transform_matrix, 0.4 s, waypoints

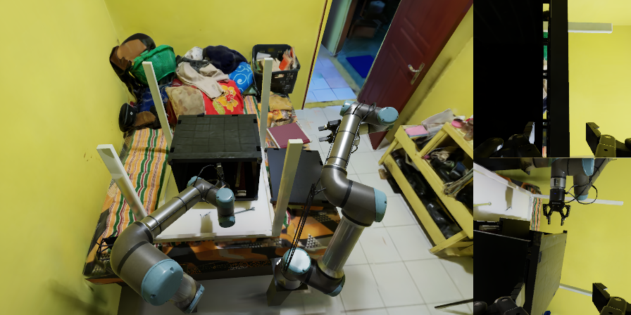R 508 -487 517, 12 95 -30, -6 30 95, 80. L 449 26 363, 100 8 -2, 2 0 100, 64. Camera -314 -10 1328, 65 -5 -76, -7 -100 0
right matrix: -0.992 -0.060 0.115 0.508 0.092 0.304 0.948 -0.487 -0.092 0.951 -0.296 0.517; gripper: 0.080
left matrix: -0.083 0.019 0.996 0.449 0.997 0.000 0.083 0.026 0.002 1.000 -0.019 0.363; gripper: 0.064

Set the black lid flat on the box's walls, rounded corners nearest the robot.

right matrix: -0.992 -0.066 0.111 0.508 0.085 0.307 0.948 -0.487 -0.097 0.949 -0.299 0.518
left matrix: -0.090 0.020 0.996 0.447 0.996 0.002 0.090 0.027 0.000 1.000 -0.020 0.364
